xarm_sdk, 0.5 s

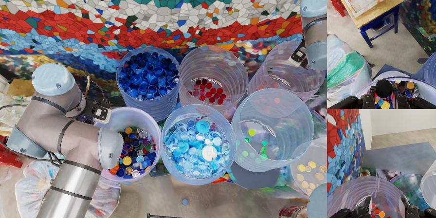R 615 -614 360, -12 -56 -82, -98 20 1, 50. L 580 243 309, 0 8 -100, 61 -79 -6, 29. Camera 299 41 1005, 37 -9 -92, -23 -97 0
right.set_servo_cartesian([614.6, -614.2, 360.5, 179.6, -34.6, -101.5])
right.set_gripper_position(480)
left.set_servo_cartesian([580.4, 242.6, 309.3, -176.5, -3.1, 37.6])
left.set_gripper_position(284)

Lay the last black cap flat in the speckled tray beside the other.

right.set_servo_cartesian([615.4, -611.3, 369.9, 180.0, -34.8, -101.7])
right.set_gripper_position(488)
left.set_servo_cartesian([580.3, 242.3, 309.4, -176.4, -3.1, 37.6])
left.set_gripper_position(1)
